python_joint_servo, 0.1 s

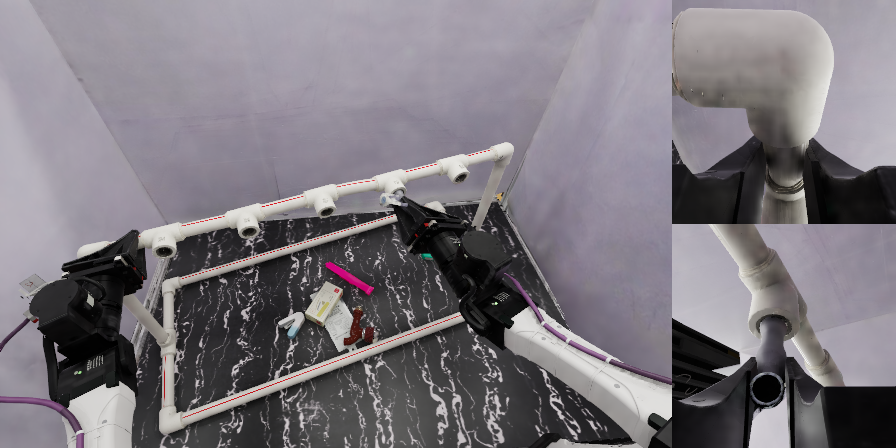R joints 27 78 56 25 12 117, 415 -100 376, 97 25 5, -6 44 -90, 20. L joints 25 62 56 5 10 -89, 372 410 378, 97 25 -3, 3 -1 100, 25. Camera -41 55 844, 67 -3 -74, -7 -100 -3
right.servo_j([0.467, 1.363, 0.984, 0.431, 0.215, 2.037])
right.gripper.move(0.020)
left.servo_j([0.432, 1.078, 0.979, 0.081, 0.181, -1.547])
left.gripper.move(0.025)

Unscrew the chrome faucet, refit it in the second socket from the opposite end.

right.servo_j([0.463, 1.356, 0.999, 0.411, 0.218, 1.845])
right.gripper.move(0.000)
left.servo_j([0.434, 1.070, 0.939, 0.119, 0.183, -1.561])
left.gripper.move(0.000)
